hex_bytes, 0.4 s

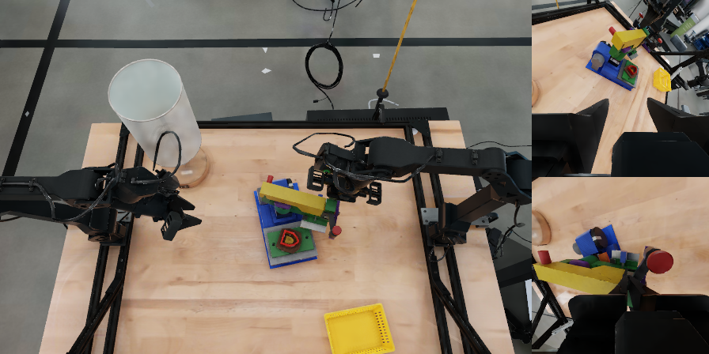R 156 871 326, -26 97 2, 96 26 -14, 0. L -182 835 270, 76 65 -2, 41 -49 -77, 52. Camera 1049, -1 92 40, 100 1 0

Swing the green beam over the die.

5F17A08107F87A7680FFF800800800800800800562
